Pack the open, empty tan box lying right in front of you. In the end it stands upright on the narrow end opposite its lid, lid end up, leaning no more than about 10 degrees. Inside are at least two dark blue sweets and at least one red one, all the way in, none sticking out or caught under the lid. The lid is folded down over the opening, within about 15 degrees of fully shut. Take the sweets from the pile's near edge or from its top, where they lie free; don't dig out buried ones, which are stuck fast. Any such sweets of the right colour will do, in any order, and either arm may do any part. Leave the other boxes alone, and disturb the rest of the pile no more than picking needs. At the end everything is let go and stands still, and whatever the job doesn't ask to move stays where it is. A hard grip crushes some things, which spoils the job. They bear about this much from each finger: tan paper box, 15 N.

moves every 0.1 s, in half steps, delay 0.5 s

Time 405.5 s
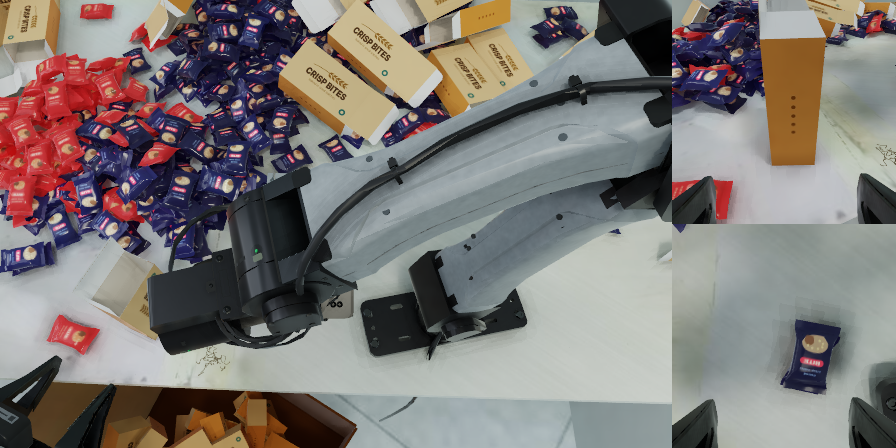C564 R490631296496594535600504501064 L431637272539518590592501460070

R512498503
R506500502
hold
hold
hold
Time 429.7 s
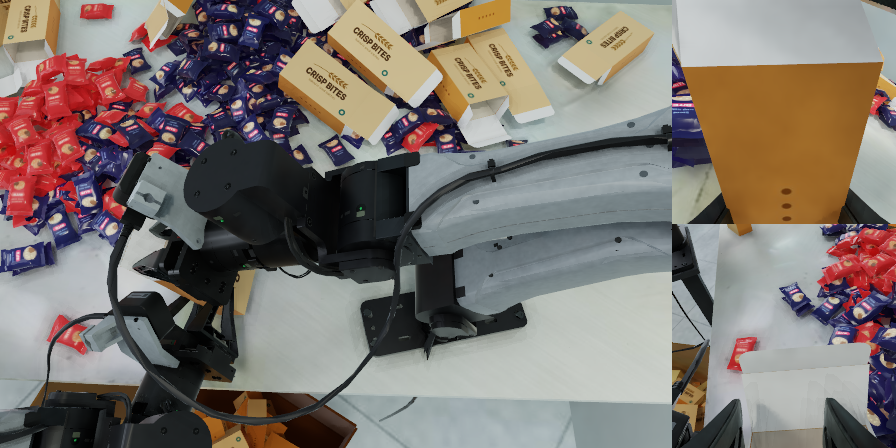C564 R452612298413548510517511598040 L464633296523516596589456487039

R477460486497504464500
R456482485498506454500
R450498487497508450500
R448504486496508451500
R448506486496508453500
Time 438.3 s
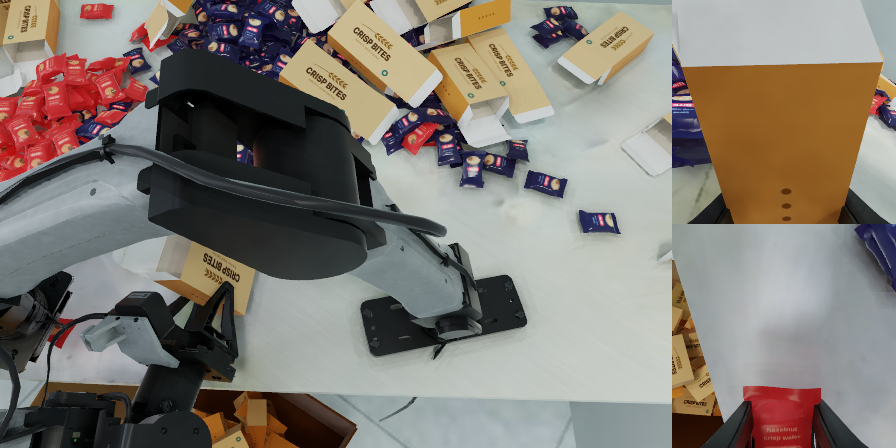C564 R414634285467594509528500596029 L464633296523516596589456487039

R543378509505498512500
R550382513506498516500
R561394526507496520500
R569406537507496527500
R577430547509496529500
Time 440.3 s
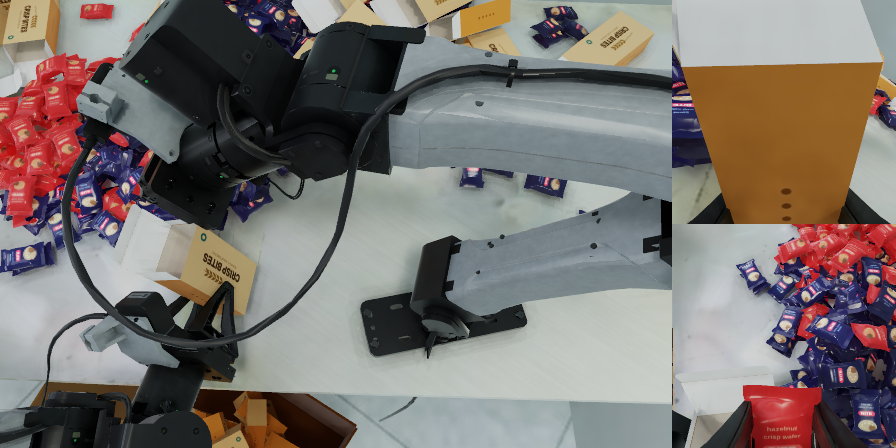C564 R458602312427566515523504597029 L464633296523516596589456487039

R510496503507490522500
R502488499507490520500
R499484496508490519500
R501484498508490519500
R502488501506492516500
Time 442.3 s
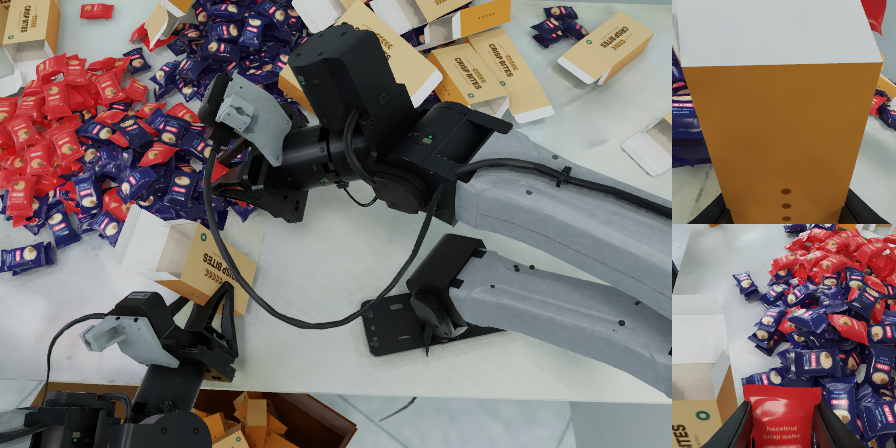C564 R468609317413548511514504599029 L464633296523516596589456487039

R498502491497500489500
R494500484495500478500
R492496475495500464500
R493492478496504453500
R498502477494508445500
R506512477493512438500
R512516478494514434500
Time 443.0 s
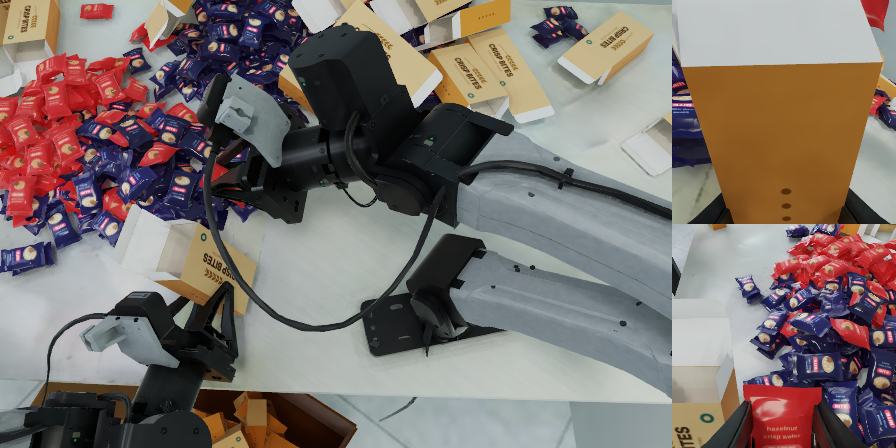C564 R467609315414550508511503599029 L464633296523516596589456487039

R516514479494514434500
R520512480496514437500
R523508483497514441500
R526508486499512450500
R529510491499510456500
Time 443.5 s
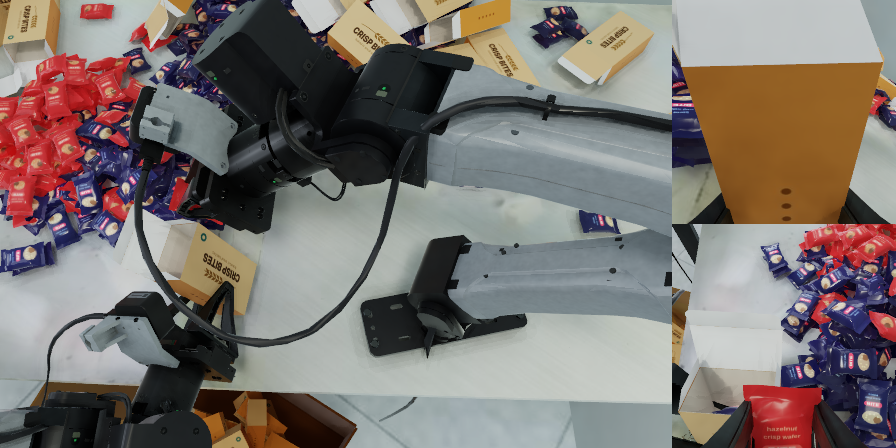C564 R461606307431572502507503600029 L464633296523516596589456487039

R529508491500510461500
R523504491499508463500
R519502490501506465500
R520502493500506469500
R522502493502506469500
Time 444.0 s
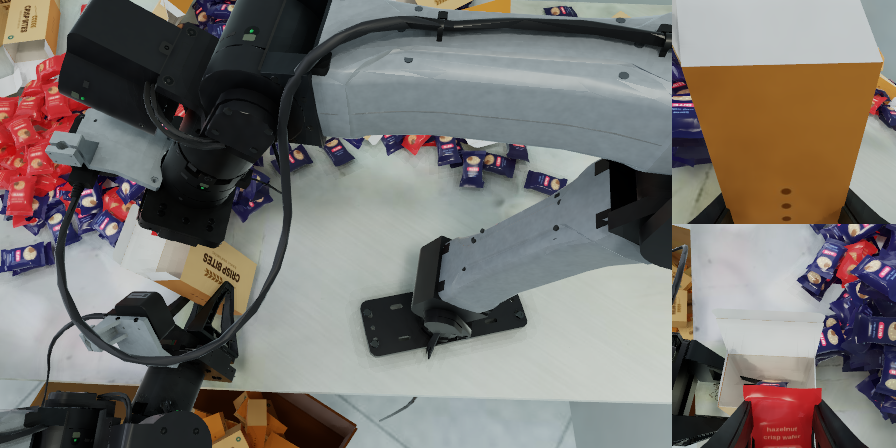C564 R460606302455589501510504599029 L464633296523516596589456487039

R523500500502506476500
R520500503503506482500
R521502506504506486500
R519500505503504488500
R517498506503504490500
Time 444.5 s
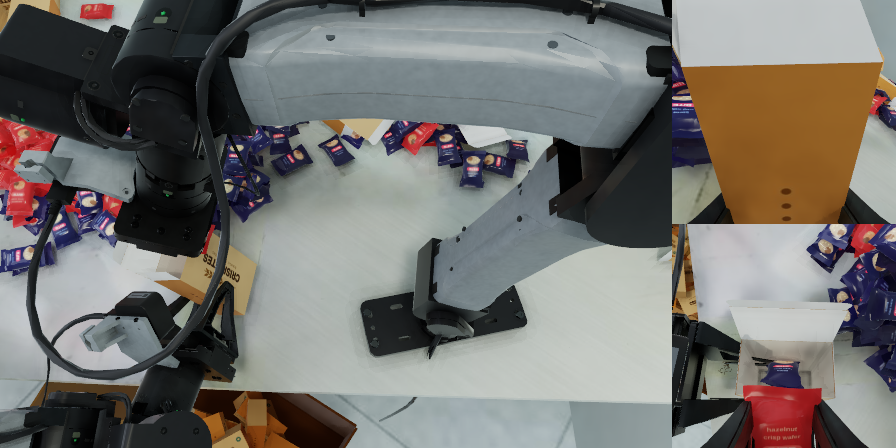C564 R460606299469595499511504599029 L464633296523516596589456487039

R515498506503504490500
R513500505502502492500
R509502504502502494500
R505502503
hold
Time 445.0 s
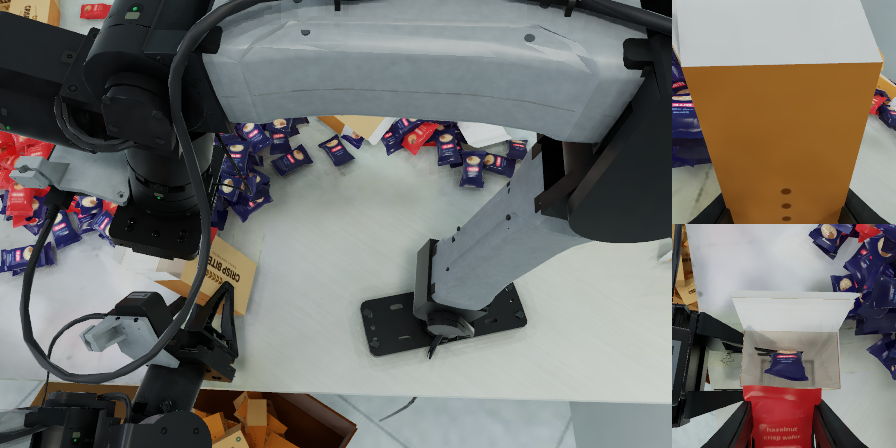C564 R461607299473596499512504599029 L464633296523516596589456487039

hold
hold
hold
R498498499500500500508 L500498500499500489500
R498498499 L500494500497500481500
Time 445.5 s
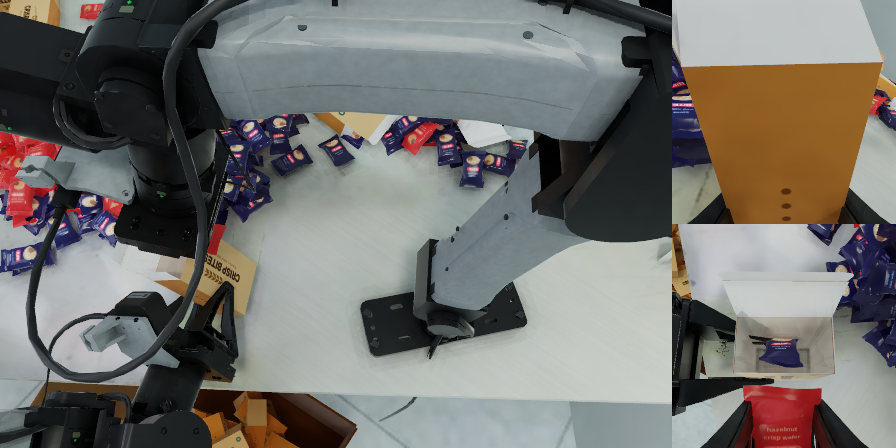C564 R462607299477597501513503599029 L464633296523516596589456487039

L500492500495500466500
L498490501493500455500
L500484500491502446500
L504478499491502440500
L508472500489502437500
L510468501490502435500
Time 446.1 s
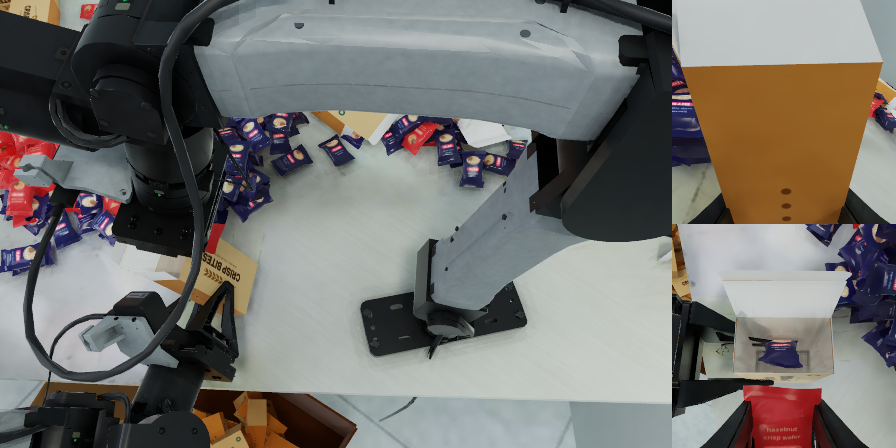C564 R462606299476597501513503599029 L464633296523515596586451487039

L508468500490504435500
L507468498490504435500
L506470500490504435500
L506468500490504435500
L506472500491504438500
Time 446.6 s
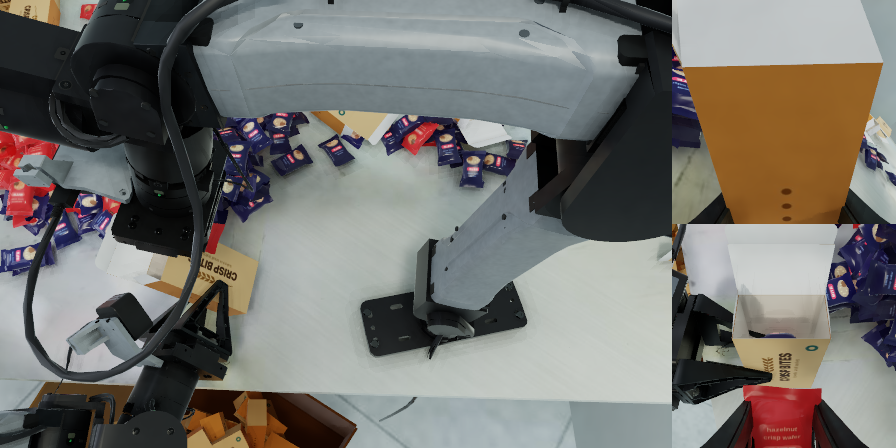C564 R462606299477597501513503599029 L464633296526512596568428490039

L505476497490504442500
R504502501501500504500 L505482497492504452500
R506500500502500509500 L504490499495504464500
R511502499503500513500 L504496499496504476500
R511498499502502517500 L502502499497504487500
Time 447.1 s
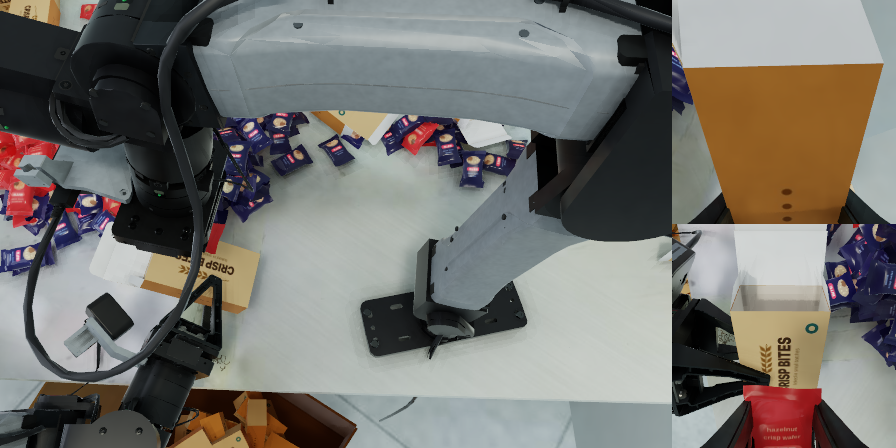C564 R462606299477597501513503599029 L464629296530507595539408495039

R506494500503502521500 L502508499499504504500
R502494499503500521500 L502512499502504517500
R502496501503500521500 L502514501504504534500
R500496500503500521500 L502516501506504549500
R500496500503500519500 L502514501508504558500
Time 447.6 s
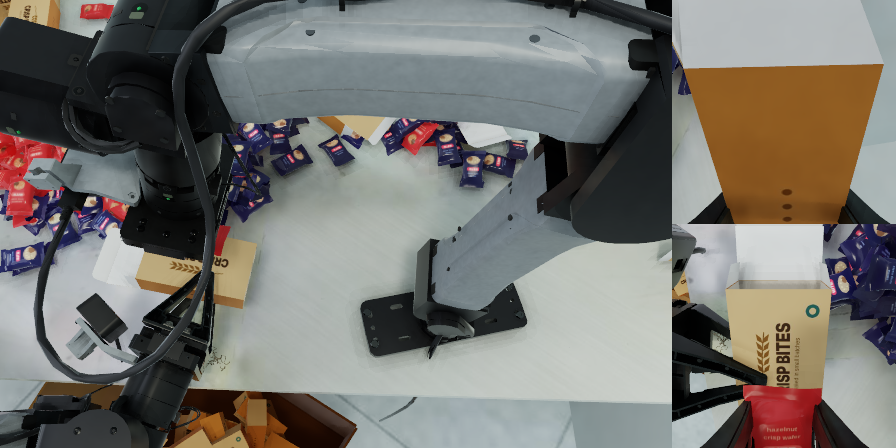C564 R464607299475597501514502599029 L465626296530503595519402497039

R498496499503500519500 L504508499509504560500
R496496501502500515500 L506500500510504558500
R494496500501500513500 L508494500510504558500
R492496500501500511500 L506492502510504558500
R494498500500500508500 L504492501510502558500
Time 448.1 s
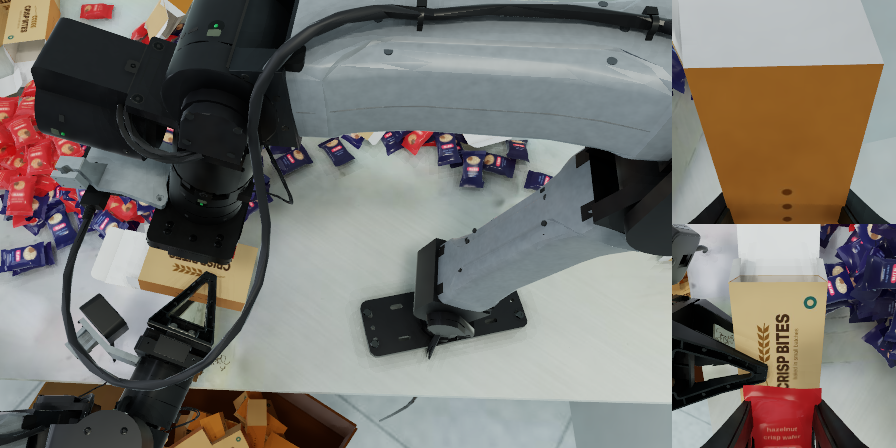C564 R467607299466594502514502599029 L464630296530507595536407496039

R496498501500500506500 L502492501510502558500
R496496499 L502490501510500558500
R496498499 L499490502509500560500
L497492503511500561500
L493496502511500561500
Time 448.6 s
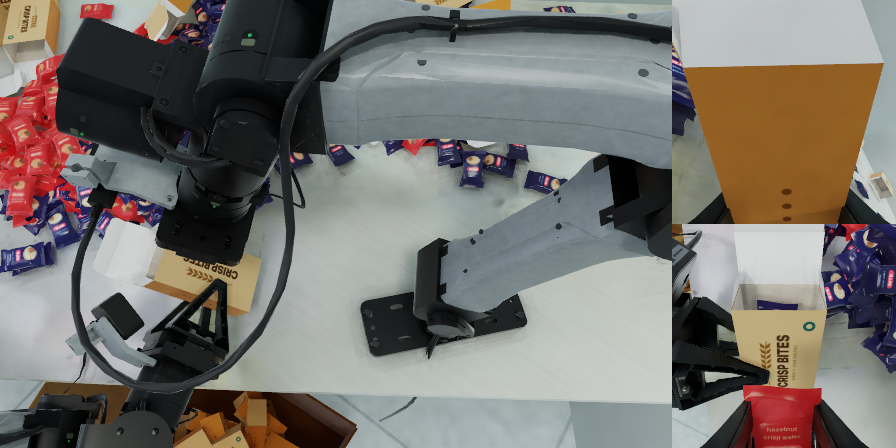C564 R467607299462593503514502599029 L464633296528512595565425490039

L493498502512498559500
L495496503508498548500
L495498503507498537500
L492504500506498526500
L492504500505498520500
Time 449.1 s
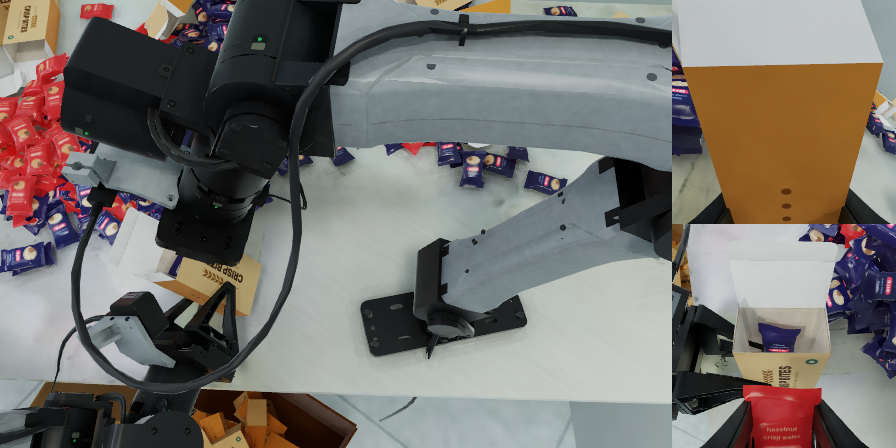C564 R466606299460592503514502599029 L465634296524516596586451486039

L494502500505498514500
L496500501504498509500
L498500501502498507500
hold
hold
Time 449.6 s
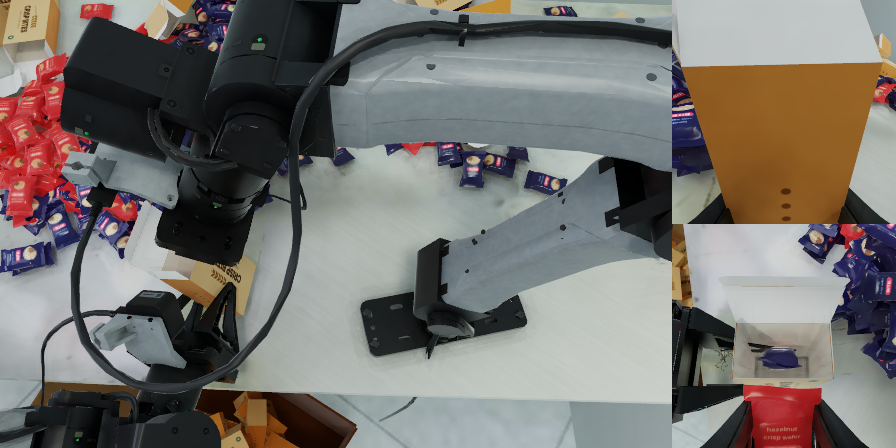C564 R466606299460592503514503599029 L465633296521518596594469485039

hold
hold
hold
hold
R498498499501500511500
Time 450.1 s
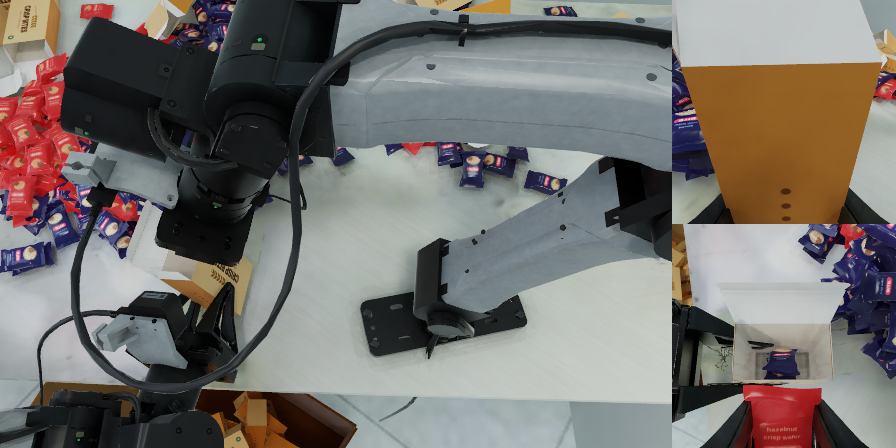C564 R466606299460592503514503599029 L464633297520517596595473485039

R496496501503500519500
R491492502505500534500
R481484503507502545500
R472480505507502551500
R465476507508502556500
R461472508508502558500
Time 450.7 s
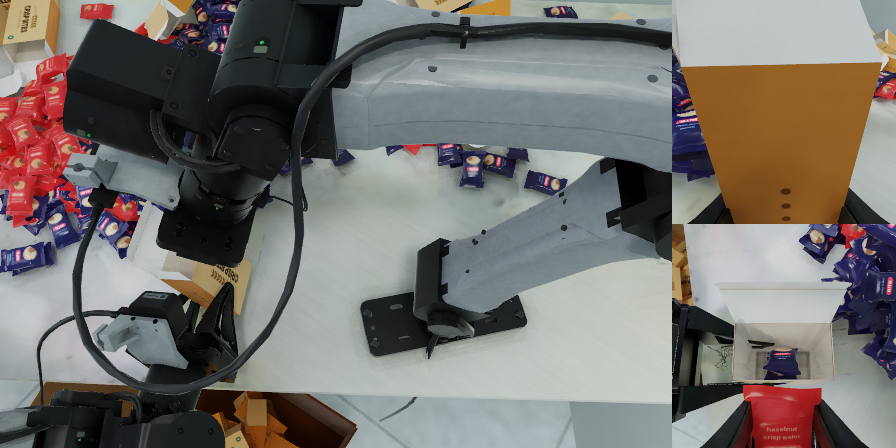C564 R467607299458591504514503599029 L464633297520517597595473485039

R461468508509502560500
R460462510509504560500
R460458510509504562500
R460456510509504560500
R463454509509504560500
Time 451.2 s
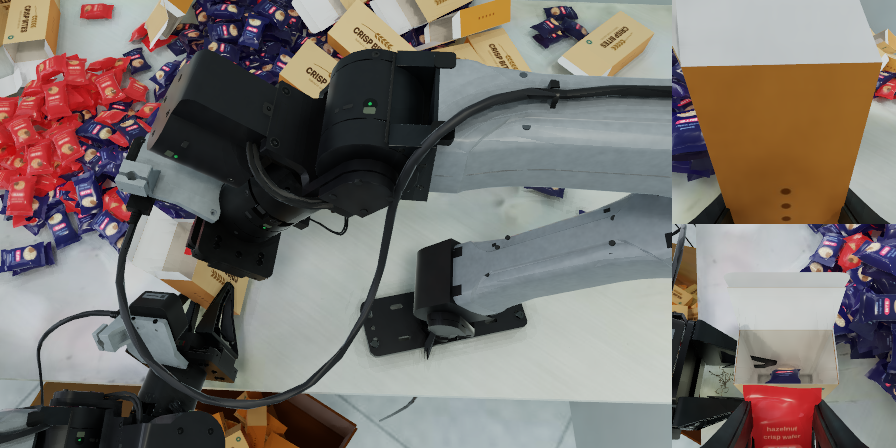C564 R467608298436577506513503599029 L464633297520517597595473485039

R458458510508504556500
R454460511509504554500
R449464512507504551500
R447468511506504547500
R458476510506502539500
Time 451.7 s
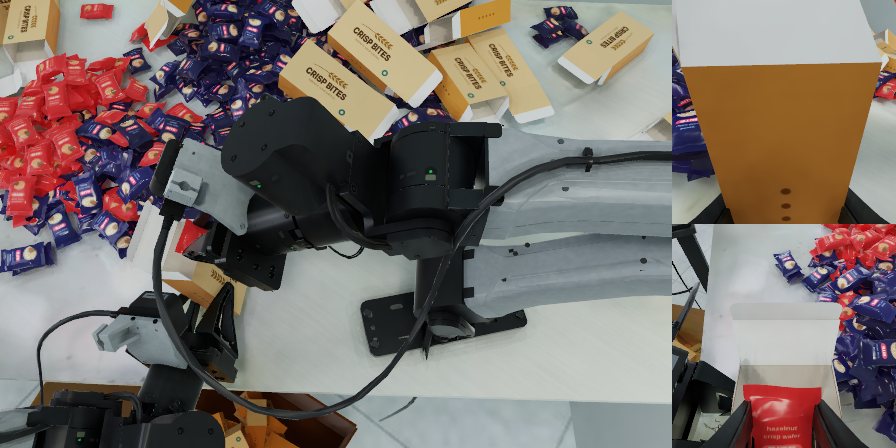C564 R464608299416554509513503599029 L464633297520517597595473485039

R471484507504502532500
R484490504504502526500 L502494499
R489486503503502521500 L502494499
R489474503503502519500 L502494499
R490470506502502515500 L502494499
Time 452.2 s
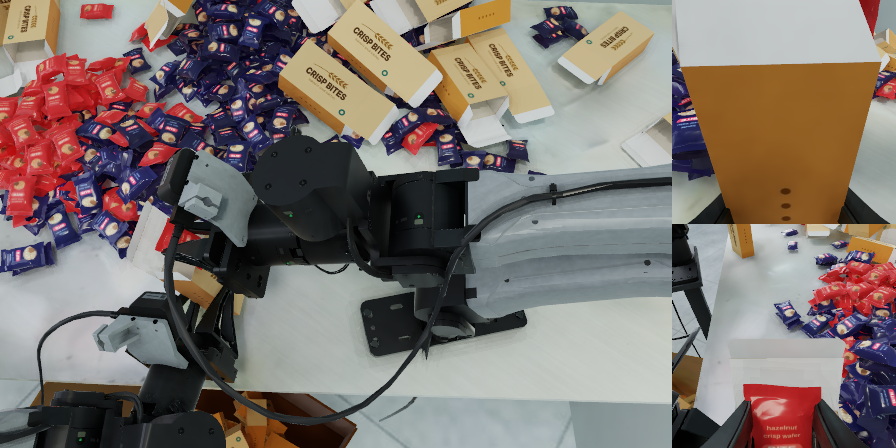C564 R457610300407534512513503599029 L464634297519517597595473486039

R492474506503502513500 L502494499
R495480505501502511500 L501496498
R495480505502502509514 L501496498
R495482505502502509511
R495486505500502506506
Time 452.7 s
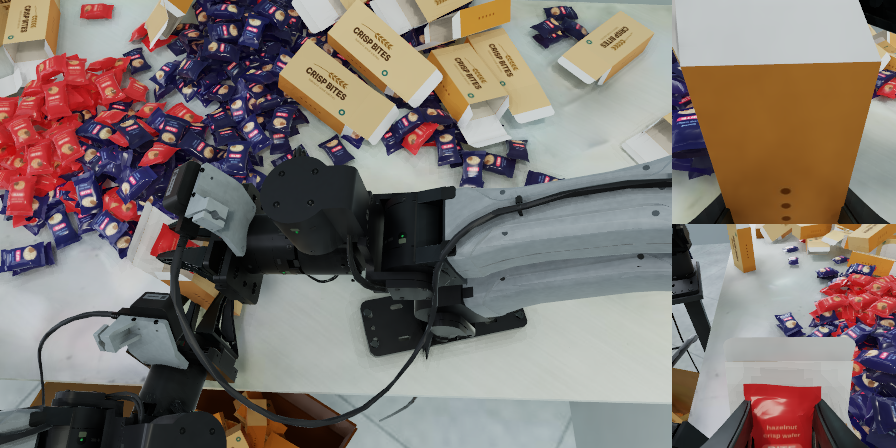C564 R456612300405528511513503599029 L464634297519517597595473486039

R497490505
R499496504
hold
R521486499
R540474496
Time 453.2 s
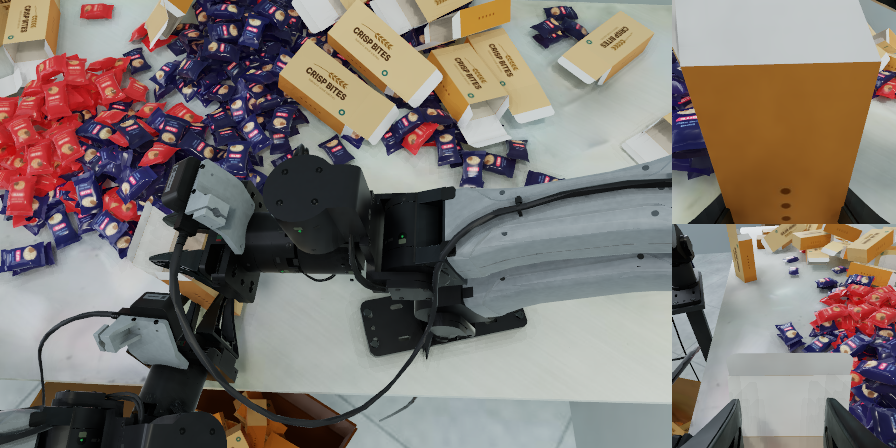C564 R456610300404524512513503599041 L464634297520517597595473486039

R557466494499502496500
R566466494499502489500
R555478494497502472495 L509500506504504509500
R547494494493502455495 L518506509506506518500
R545500493492502444495 L529512516507508527500
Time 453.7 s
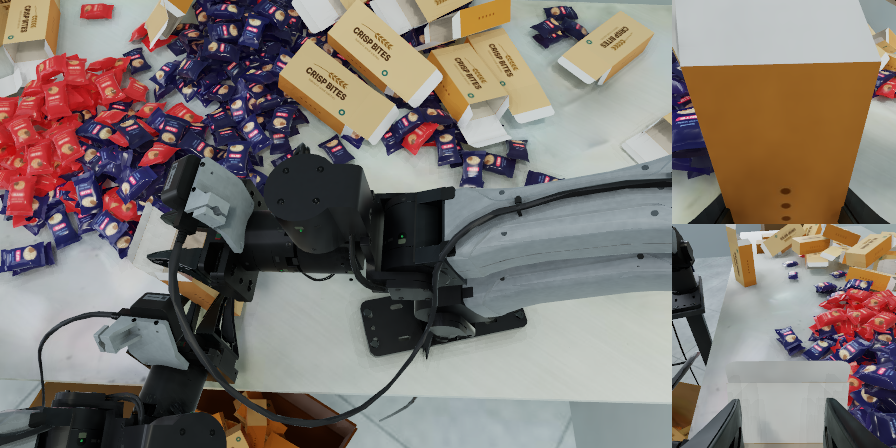C564 R457608300403522512513503599041 L464634296520517597595473486039

R547498494491502440495 L534522519508510533500
R549510494489502433495 L534534519509512536500
R551522495489502431495 L527548524509510537500
R551542495488502429495 L519560523506508533500
R552554497488504429495 L515566522504504524500
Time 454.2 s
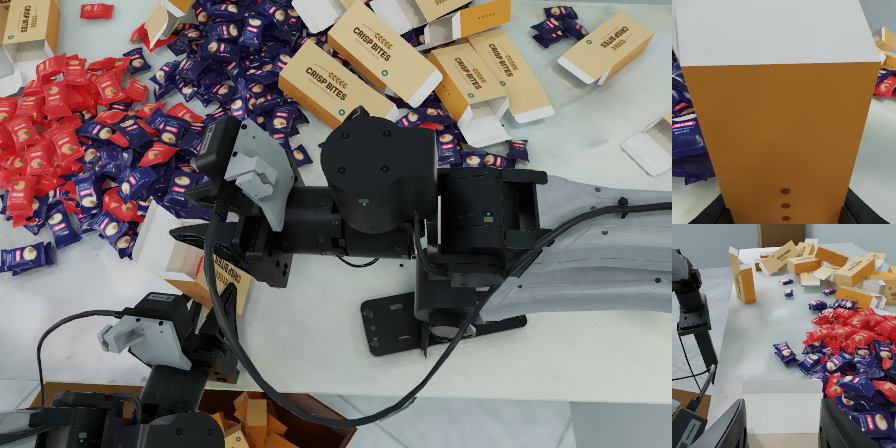C564 R466593299404525514515503599035 L466632296521516596596478483039

R552558499489504431495 L508562517502502515500
R550554499488504435495 L505560514500502508500
R552548499488504437495 L501546513
R552542499487504439495 L500536515
R550538497487504441495 L498532514
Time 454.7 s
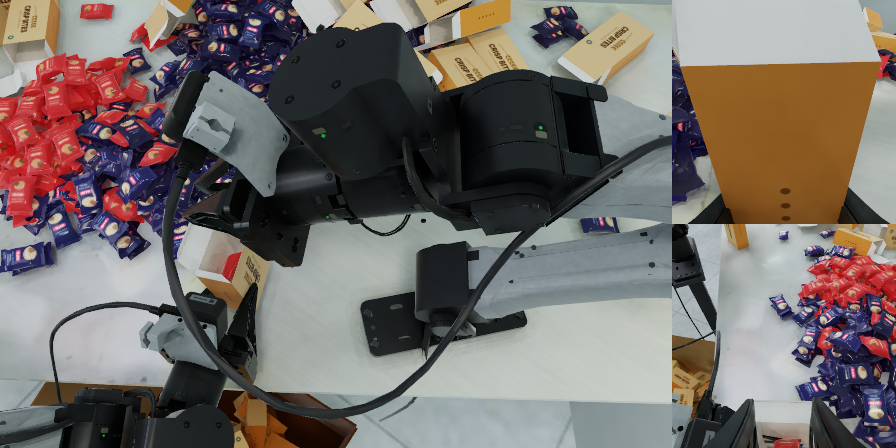C564 R471590299418556513518503598026 L472635298524515596597496476039

R549534494487502445495 L498532514
R548528492489502454495 L496532514
R548522492488502458495 L496534514
R548520492488502460495 L496530514
R543512493489502464495 L498520508
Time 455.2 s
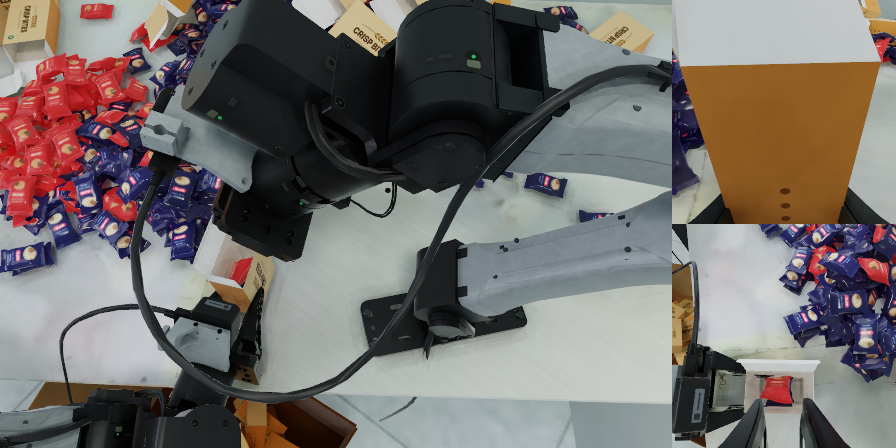C564 R475597301444582513522500598017 L472638298525515596597499475039

R539512492490502468495 L499508504
R537510491491500471495 L499508502
R534506490491500477500 L499508502
R529502491492500483500 L499508502
R529500491493500488500 L498508501
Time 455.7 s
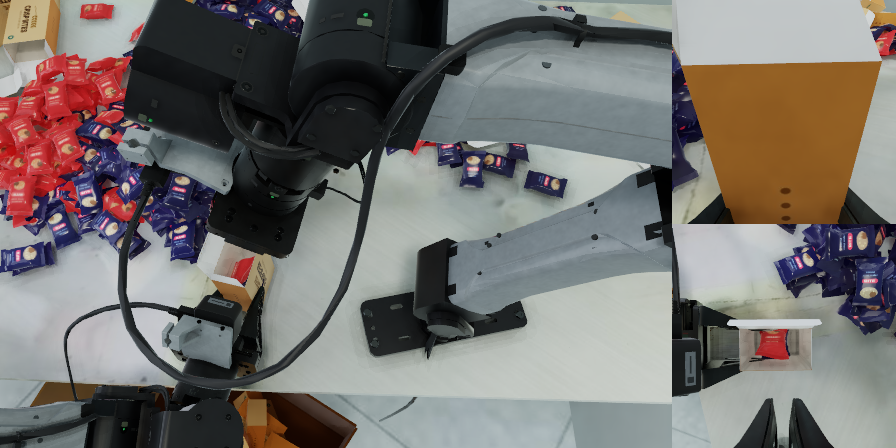C564 R478602301465593510524498597006 L472642299525516596597499475039

R527498491494500490500 L498508501
R525498490494498490500 L498508501
R521498491496500493500 L498506501
R516500494496500493500 L498506501
R511500497 L498506501
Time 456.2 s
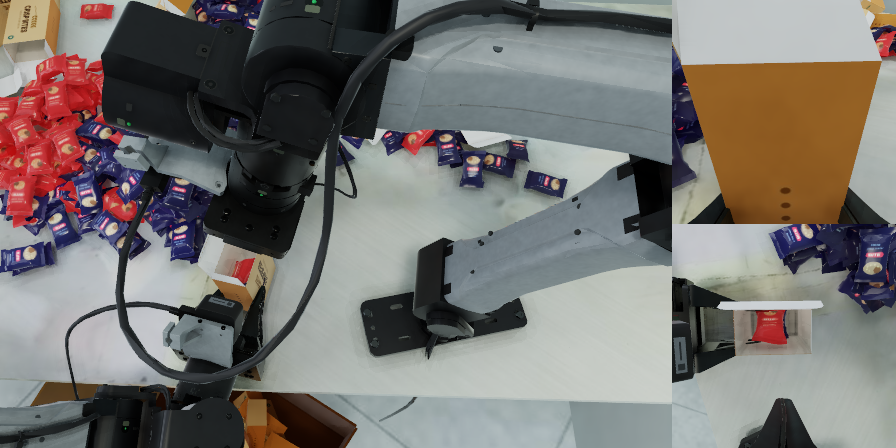C564 R480604301473596509524498597000 L472642299525515596597499475039

R507500498 L498506501
L498506501
L498506501
L498506501
L498506501
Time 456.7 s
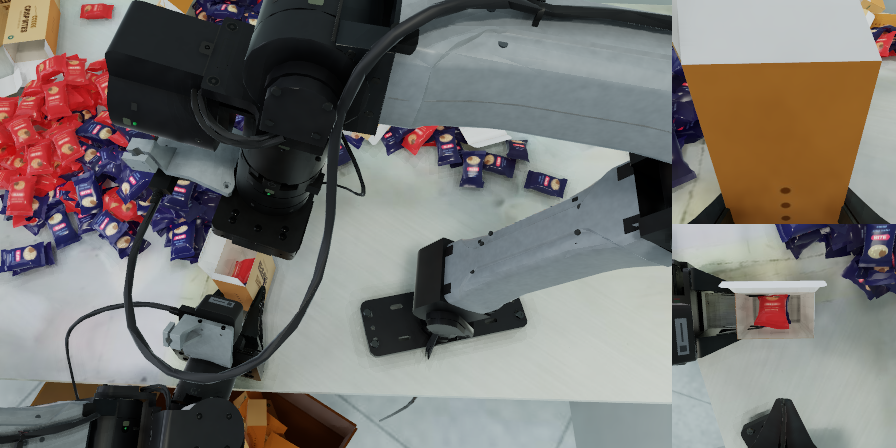C564 R483603300477597506524499597000 L472642299525515596597499475039

L498506501
L498506501
L498506501
L498506501
R474504506502500507500 L498506501
R450506510503498511500 L498506501
R424508515505498514500 L498506501
R411510518504498516500 L498506501
R402508520505498520500 L498504501
R399502521506496524500 L498506501
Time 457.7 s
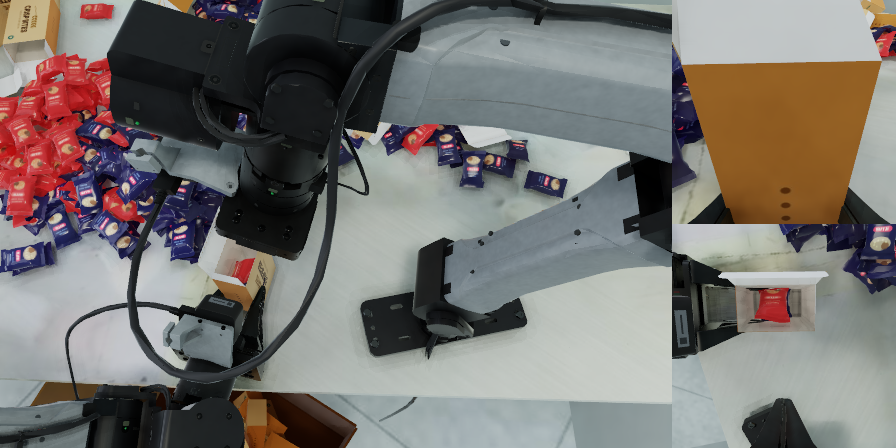C564 R483603300477597506524500597000 L472642299525515596597499475039

R406510521505496520500 L498504501
R412524519505496514500 L498504501
R447542511502496501500 L498504501
R482554504499496489500 L498504501
R524548496498496485500 L498504501
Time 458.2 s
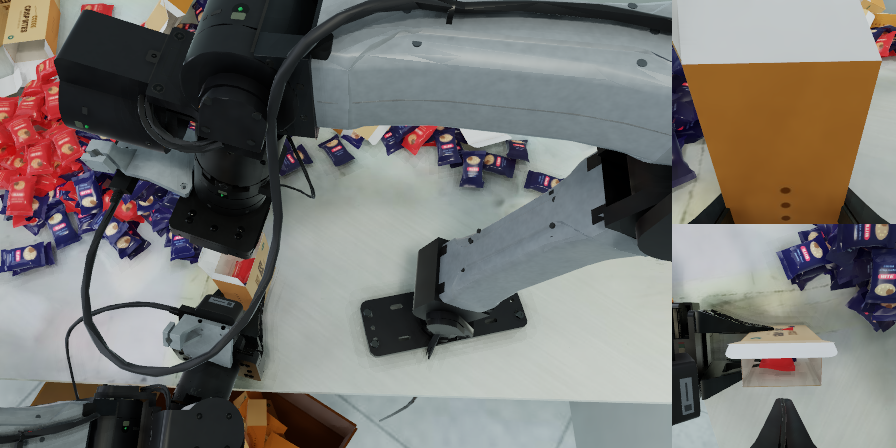C564 R470607302472596507524500597000 L472642299525515596597499475039

R553544489496498482500 L498504501
R566538486498498485500 L498504499
R570532485497498487500 L498504499
R564528486499498489500 L498504499
R555530487499498489500 L498504499
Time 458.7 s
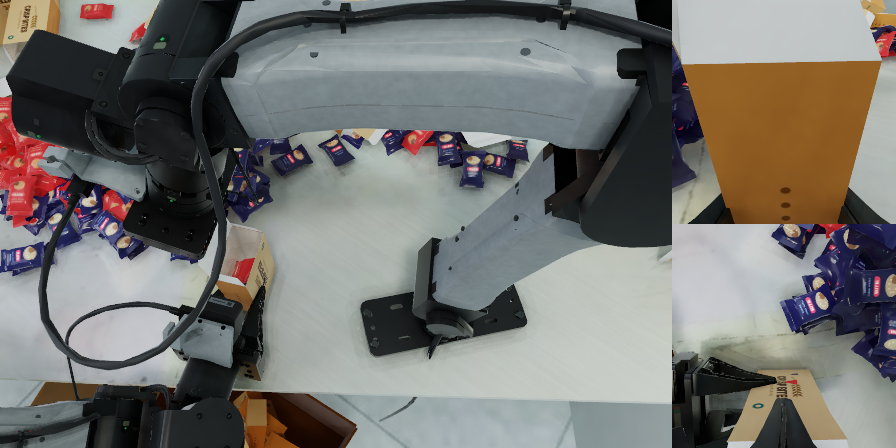C564 R462614304473596507524500597000 L472642299525515596597499475039

R542530490498498491500 L498504499
R531528492500498494500 L498504499
R520520495 L498504499
R512512495 L498504501
R510486494499498502500 L498504499
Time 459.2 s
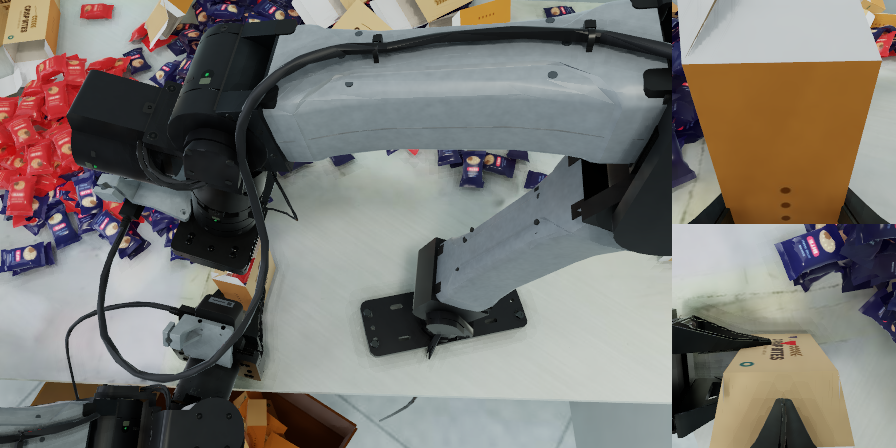C564 R472619302479598506524499597000 L472642299525515596597499475039

R514462493501498504500 L498504499
R528442497502498509511 L498504499501500502531
R535430499503498513511 L498504499501500502531
R555440504504498518532 L501492498502498499518
R566452509504498518524 L512462485504500493500
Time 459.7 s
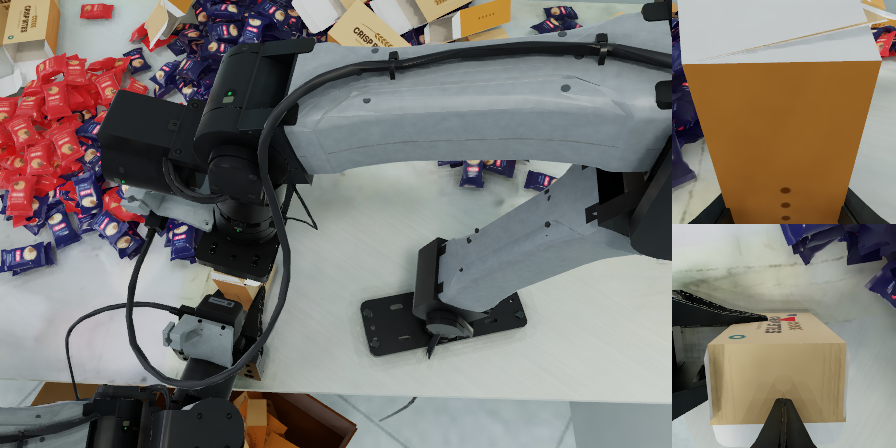C564 R476622301482598505524499597000 L472642299525515596597499475039

R573462515506496518537 L507458458503500495500
R575474513506494516525 L500456436503500495500
R564490508504492509525 L492446419501500496500
R551496503503490505512 L491438409497502495500
R528504495500490500506 L487426424493500494500
